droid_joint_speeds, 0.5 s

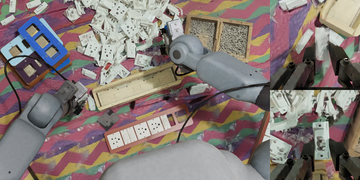R joints -41 56 -25 79 84 -34 44, 475 -206 68, 34 -1 -94, -2 -100 1, 23. L joints 45 -47 28 -89 -19 43 20, 372 142 70, 19 -29 -94, -84 -54 0, 20. Camera 100 25 1450, 18 -5 -98, -27 -96 0

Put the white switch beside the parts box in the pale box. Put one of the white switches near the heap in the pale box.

[0.01, -0.03, -0.04, 0.01, -0.05, -0.04, -0.09, 1.00, -0.08, -0.01, 0.11, 0.03, 0.03, -0.04, 0.05, 1.00]
